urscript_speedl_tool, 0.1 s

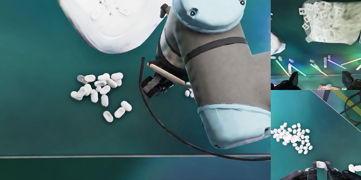R 123 754 226, 0 100 -1, -77 0 -64, 20. L -320 372 276, 0 88 47, -100 0 -1, 87. Camera 790, 8 96 27, 100 -9 0

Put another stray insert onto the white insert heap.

speedl(in_tool([-0.033, 0.049, -0.004, 0.00, 0.00, -0.16]), a=5) # right
rq_move(255) # right
speedl(in_tool([0.000, 0.000, 0.000, 0.00, 0.00, 0.00]), a=5) # left
rq_move(1) # left
